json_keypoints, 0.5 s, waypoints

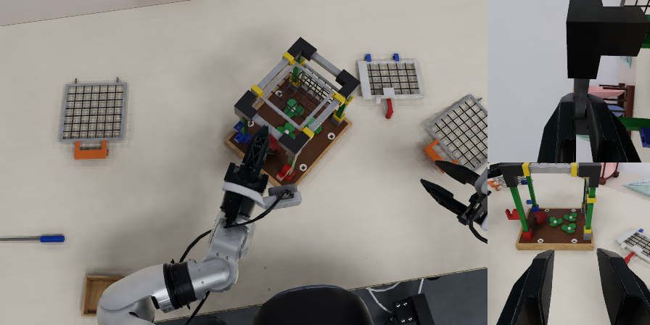R 268 -238 175, 69 67 -29, 70 -72 0, 33. L 356 8 173, 90 -42 10, 8 -6 -100, 9. Camera 81 62 938, 29 -2 -96, -8 -100 0
{"right": {"points": [185.2, -317.8, 209.7, 249.5, -218.9, 175.2, 286.2, -256.8, 175.2]}, "left": {"points": [247.5, 58.2, 161.4, 357.1, 7.4, 158.4, 354.8, 9.1, 187.3]}}

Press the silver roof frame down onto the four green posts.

{"right": {"points": [186.0, -318.3, 210.1, 249.4, -218.6, 176.3, 286.8, -256.7, 176.1]}, "left": {"points": [247.6, 57.2, 153.6, 356.5, 5.8, 154.8, 355.0, 7.1, 174.7]}}
